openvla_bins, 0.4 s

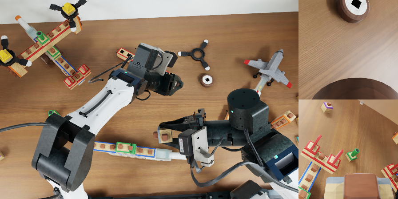R 40 79 572, -95 7 32, -13 -98 -17, 31. L 80 -55 822, 66 1 75, 72 30 -63, 51. Camera 893, -1 -36 -93

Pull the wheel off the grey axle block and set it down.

128 128 128 128 128 128 0 116 177 164 82 48 161 29
